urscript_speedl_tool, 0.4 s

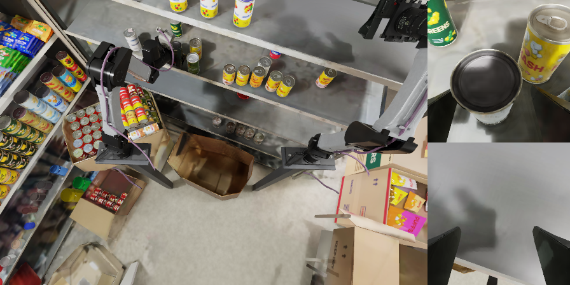R 485 459 509, 4 53 85, 100 1 -5, 87. L -165 830 756, 51 22 83, 85 0 -52, 87. Camera 881, 2 95 33, 100 -2 0

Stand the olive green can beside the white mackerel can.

speedl(in_tool([0.000, 0.000, 0.000, 0.00, 0.00, 0.00]), a=5) # right
rq_move(0) # right
speedl(in_tool([0.000, 0.000, 0.004, -0.01, 0.00, -0.01]), a=5) # left
rq_move(0) # left
